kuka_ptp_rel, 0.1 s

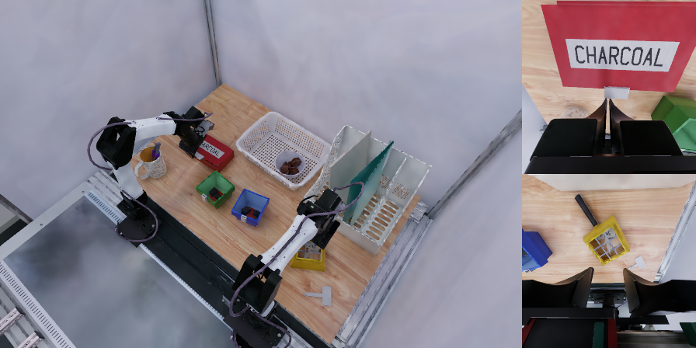R joints 0 82 72 -60 0 0, 287 -306 163, 34 0 -94, -1 -100 0, 59. L joints 0 94 63 -41 -4 -3, 322 317 72, 30 8 -95, 7 -100 -6, 0. Camera -169 -454 1235, 43 35 -84, 63 -78 0

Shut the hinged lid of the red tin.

R: GRIP(59.0)
L: PTP_REL {A1 -0.02, A2 0.12, A3 -0.95, A4 1.06, A5 0.01, A6 0.02}
